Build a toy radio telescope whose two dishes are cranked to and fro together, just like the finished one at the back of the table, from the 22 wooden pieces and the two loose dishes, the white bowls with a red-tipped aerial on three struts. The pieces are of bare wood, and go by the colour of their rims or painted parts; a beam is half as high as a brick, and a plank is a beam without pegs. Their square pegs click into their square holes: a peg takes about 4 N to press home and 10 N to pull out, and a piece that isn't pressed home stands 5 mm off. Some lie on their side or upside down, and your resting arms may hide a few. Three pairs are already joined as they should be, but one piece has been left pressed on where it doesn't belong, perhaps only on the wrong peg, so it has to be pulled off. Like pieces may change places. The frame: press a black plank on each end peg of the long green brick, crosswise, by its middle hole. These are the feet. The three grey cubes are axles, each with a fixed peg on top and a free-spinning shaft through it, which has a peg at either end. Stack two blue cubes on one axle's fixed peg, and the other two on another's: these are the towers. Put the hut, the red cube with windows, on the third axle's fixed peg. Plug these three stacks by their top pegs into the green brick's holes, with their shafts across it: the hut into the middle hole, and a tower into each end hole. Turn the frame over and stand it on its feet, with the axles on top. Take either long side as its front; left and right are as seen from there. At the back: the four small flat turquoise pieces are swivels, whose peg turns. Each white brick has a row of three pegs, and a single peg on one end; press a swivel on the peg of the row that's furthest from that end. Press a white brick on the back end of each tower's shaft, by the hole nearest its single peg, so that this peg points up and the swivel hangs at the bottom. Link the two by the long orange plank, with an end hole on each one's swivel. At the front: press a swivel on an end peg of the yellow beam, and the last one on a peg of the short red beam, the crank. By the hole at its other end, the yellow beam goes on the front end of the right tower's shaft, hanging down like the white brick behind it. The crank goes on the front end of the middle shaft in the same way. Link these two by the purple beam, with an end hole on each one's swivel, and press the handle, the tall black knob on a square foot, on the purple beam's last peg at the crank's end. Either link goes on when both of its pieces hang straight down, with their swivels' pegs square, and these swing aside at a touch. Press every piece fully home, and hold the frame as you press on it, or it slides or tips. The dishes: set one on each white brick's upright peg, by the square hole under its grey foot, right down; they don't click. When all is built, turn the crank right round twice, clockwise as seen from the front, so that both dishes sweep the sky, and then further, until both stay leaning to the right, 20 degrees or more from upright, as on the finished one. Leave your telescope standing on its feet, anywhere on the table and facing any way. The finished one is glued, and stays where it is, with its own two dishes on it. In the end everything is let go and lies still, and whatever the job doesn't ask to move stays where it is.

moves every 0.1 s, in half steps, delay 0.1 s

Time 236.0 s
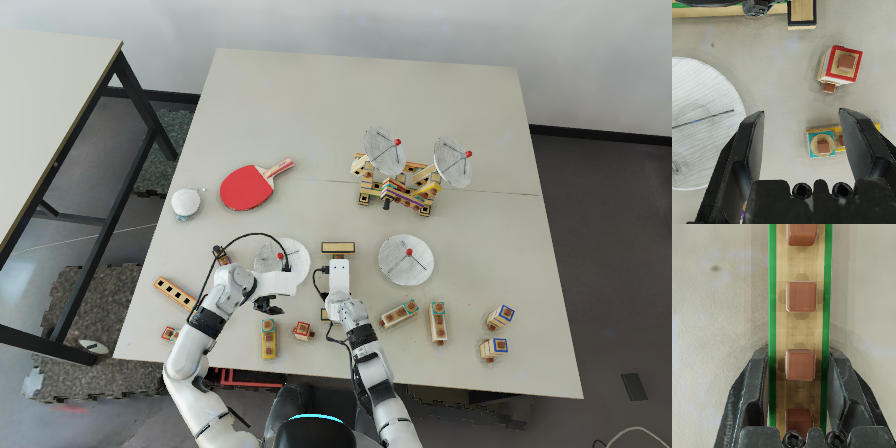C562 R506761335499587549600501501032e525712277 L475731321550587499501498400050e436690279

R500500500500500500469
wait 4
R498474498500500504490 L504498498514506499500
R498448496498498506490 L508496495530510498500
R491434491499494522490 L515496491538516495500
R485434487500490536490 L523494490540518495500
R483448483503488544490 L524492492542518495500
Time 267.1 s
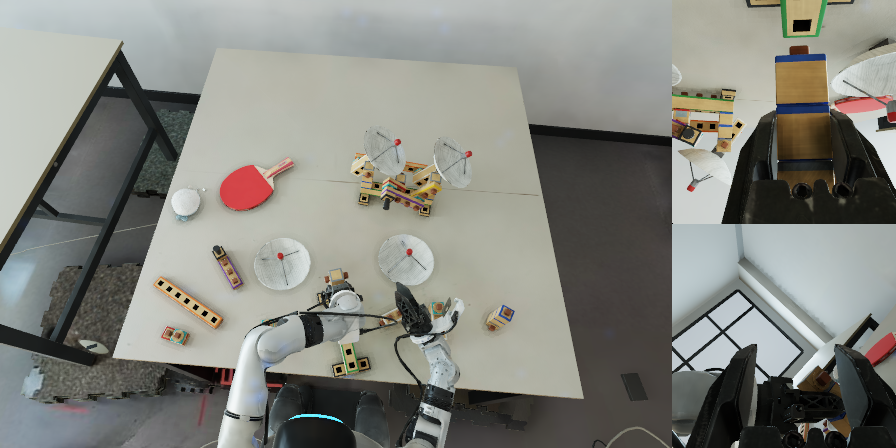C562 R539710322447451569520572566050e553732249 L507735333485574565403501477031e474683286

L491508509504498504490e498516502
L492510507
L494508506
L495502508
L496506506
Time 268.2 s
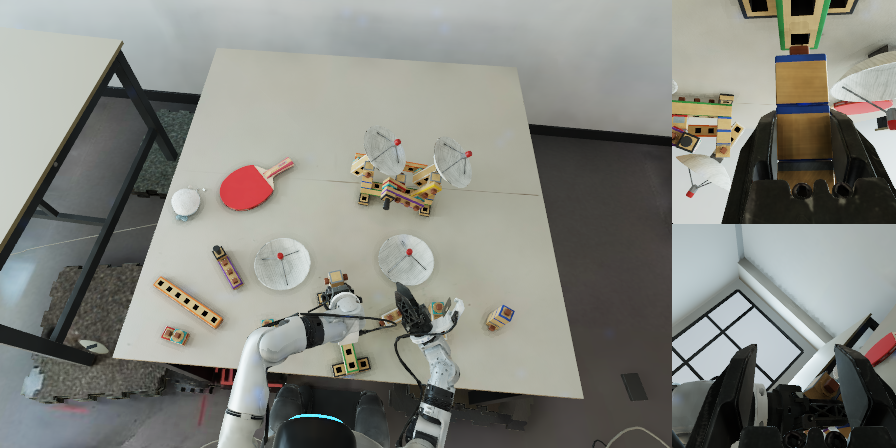C562 R539710322447451569520572566051e553732249 L506737333484574566403500476031e475686287

L494500506
L496500504
hold
hold
hold
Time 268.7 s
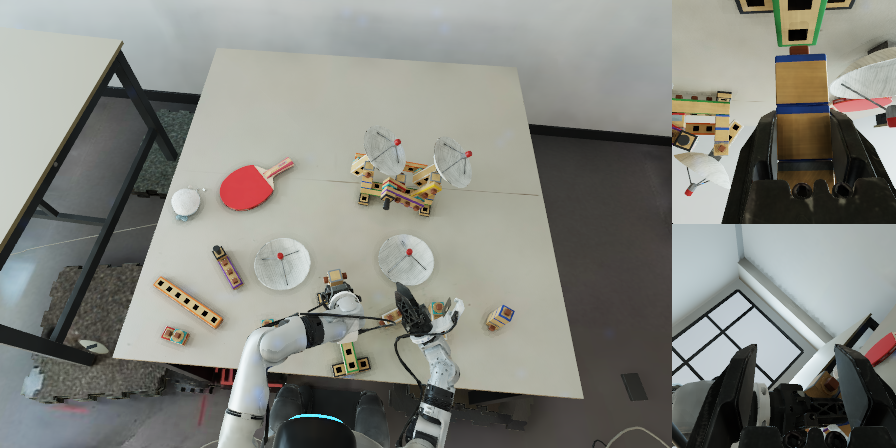C562 R539710322447451569520572566051e553732249 L506737334483573567403500476031e475686287

hold
L500500500504502502490
L500502500506502502490
L502504500506502502490
L502506500
L502506500
L500506500
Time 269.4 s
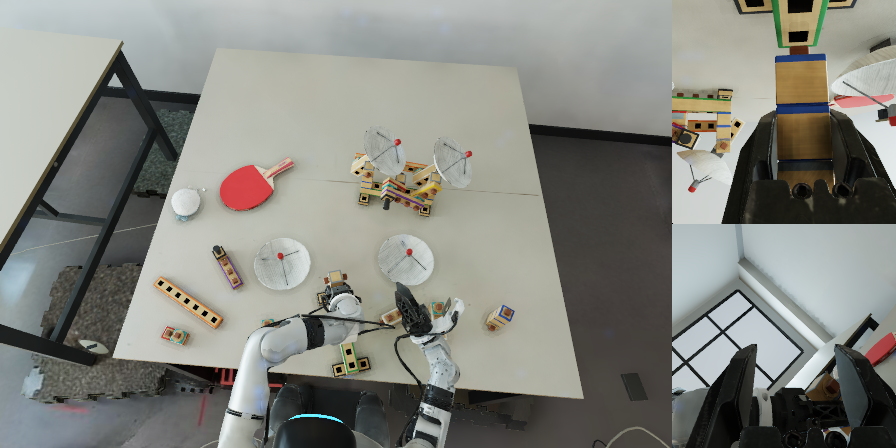C562 R539710322447451569520572566051e553732249 L506738334483571569403499477031e475687287

L500506500
L500506502
hold
hold
hold
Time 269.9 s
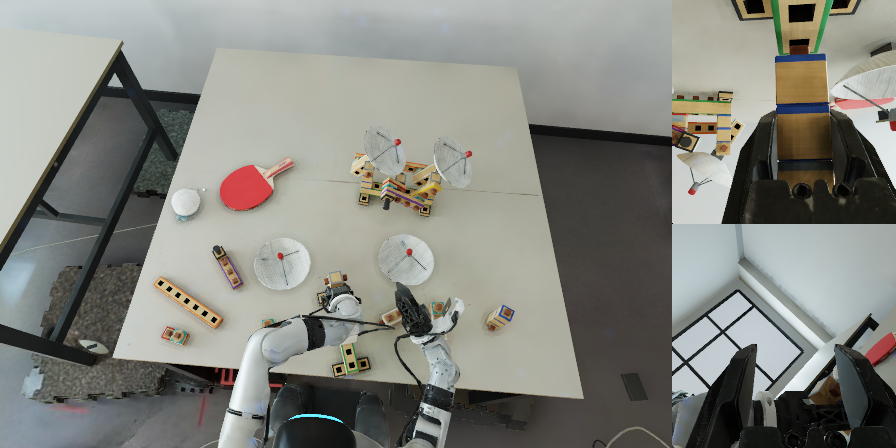C562 R539710322447451569520572566051e553732249 L506740334483570569403500477031e475688287

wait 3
L498500500
L498502500
L498504500
L498504500
L500504500
hold
hold
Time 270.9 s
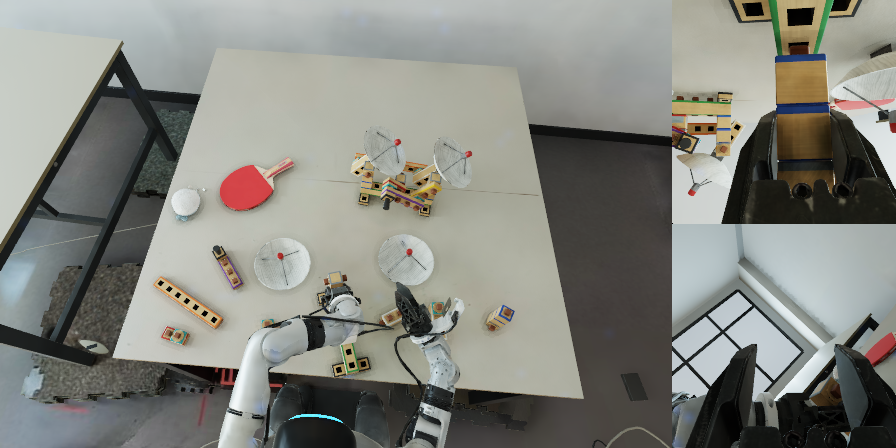C562 R539710322447451569520572566051e553732249 L506740334483570569403499477031e475688287

hold
hold
L500498502
L500496502
hold
L500498500
L500500500
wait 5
L500502500
L500504500
L500506500
L500506500
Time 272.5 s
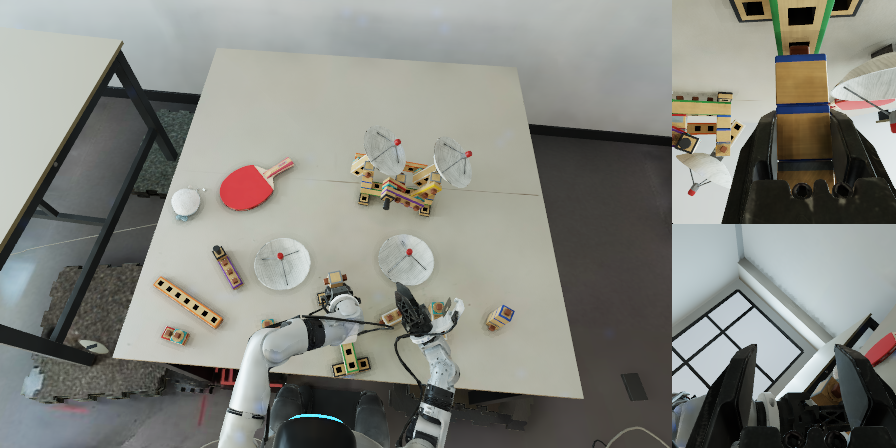C562 R539710322447451569520572566051e553732249 L506740334484570569403500477031e475688287

L500506500
L500506502
L500506500
hold
hold
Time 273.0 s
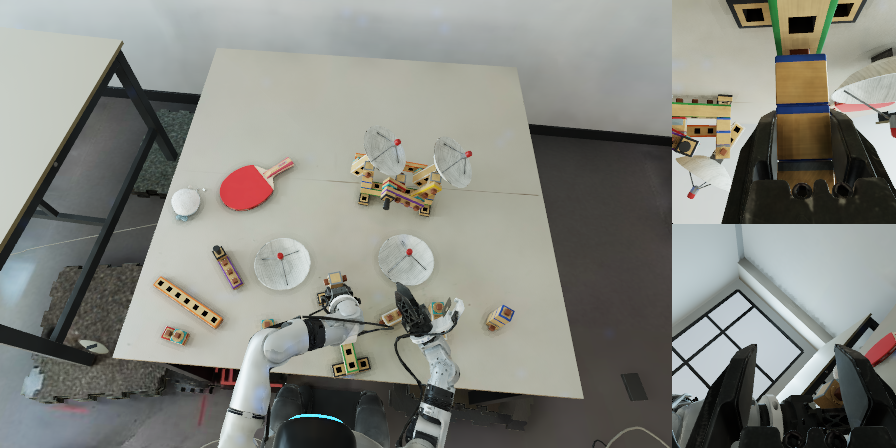C562 R539710322447451569520572566051e553732249 L506742334483570569403500477031e476689287

hold
L500506500
L500512498498500500490
L498512498
L498514496
L500520494496502500490
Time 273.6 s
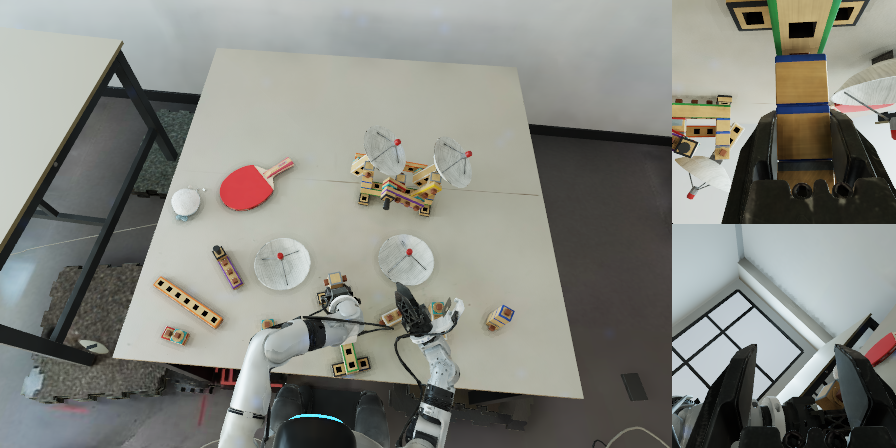C562 R539710322447451569520572566051e553732249 L506742334483570569403500477031e476690287

L500518494
L500514494
L500512494
L498512494
L498512494
L500510494
L500510494
L500510494
L500510494
L500510494
L500510494
L500510494
L498510494
L498510494
L500510494496500500521
L500510494496500500521
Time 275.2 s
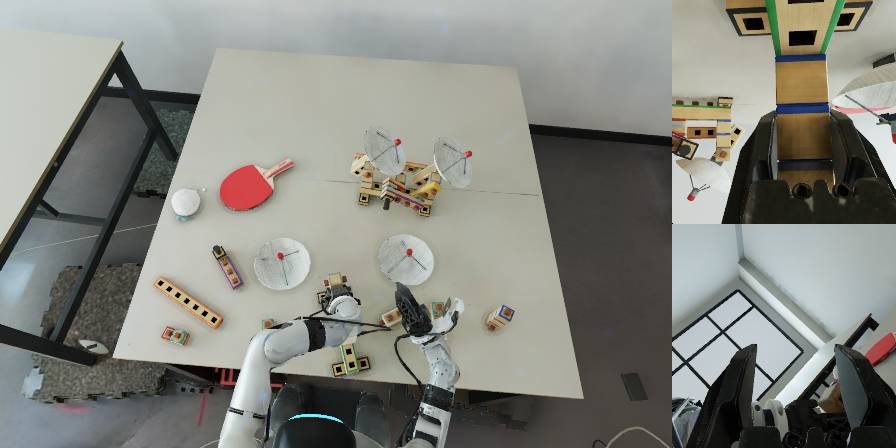C562 R539710322447451569520572566051e553732249 L506743334484570569403500477032e476690287

L498510494496500502517
L500496502
L500494502
L500494502
L500494502
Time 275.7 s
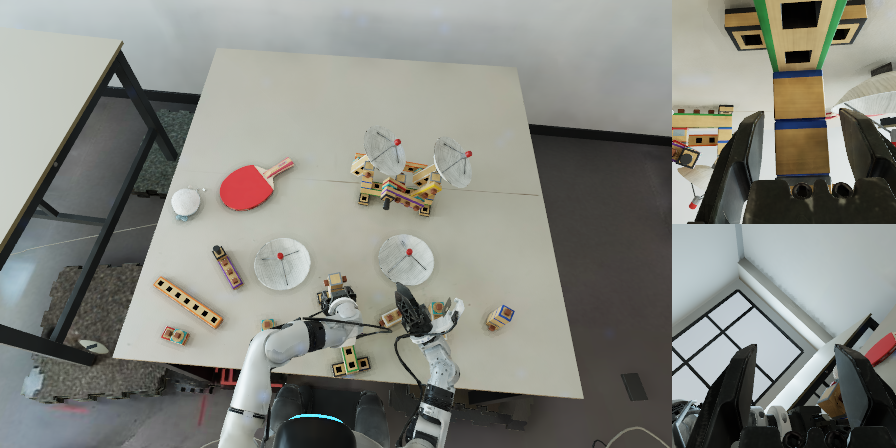C562 R539710322447451569520572566051e553732249 L506745333484572568402499478051e476691287

L503474492
L507456481502500498500
L502446466494504496500
L495446452484508497500
L484462447472516498500
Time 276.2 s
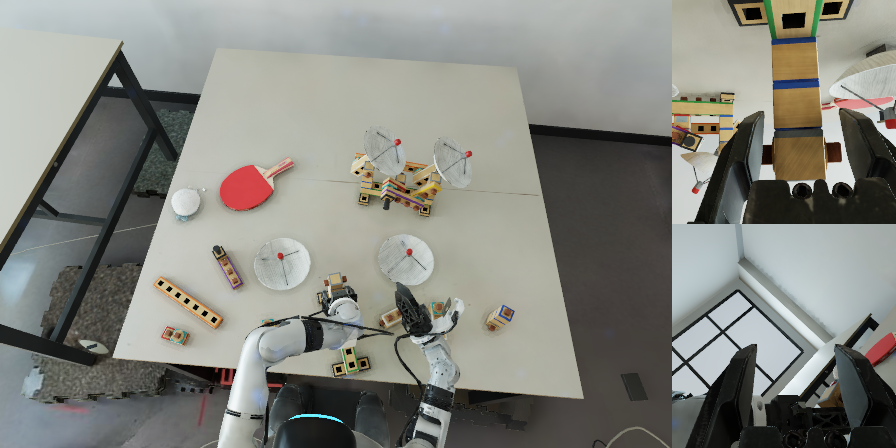C562 R539710322447451569520572566051e553732249 L505737331484572568402499478051e473685287

L482478445464522498500
L477498449460524501507
L479508453460524501507
L477512459460524499500
L475510462460524499500
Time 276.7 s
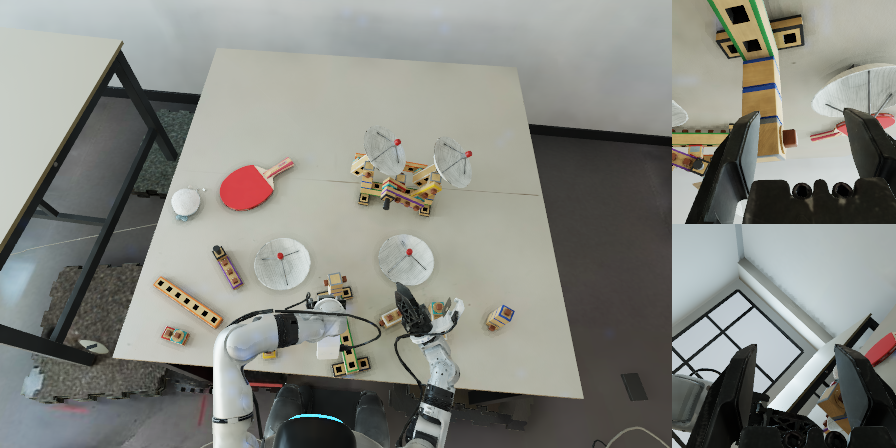C562 R539710322447451569520572566051e553732249 L498734322491587549401494492057e462678286

L473510464460524497500
L473510464460522497500
L473510464460522497500
L473510462460522499500
L471514464462520499500
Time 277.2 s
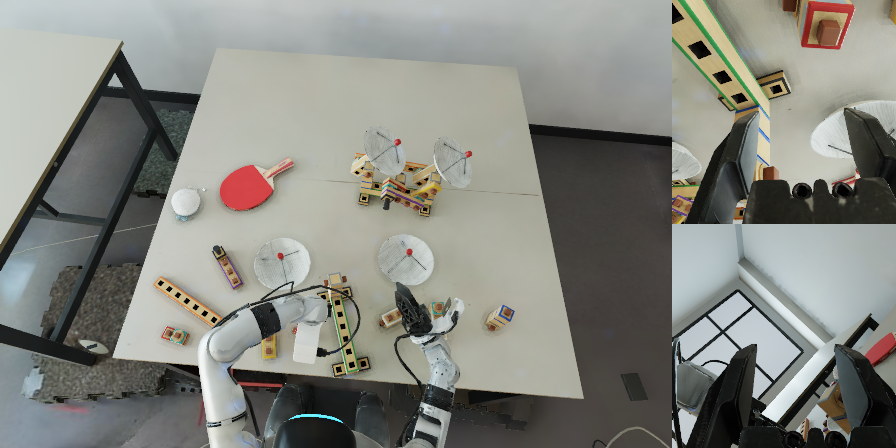C562 R539710322447451569520572566051e553732249 L491736315496597524401494509057e456677285

L474516468466518498500
L476514476472514498500
L487516483482508497500
L493518488488506497500
L499520490492504499500
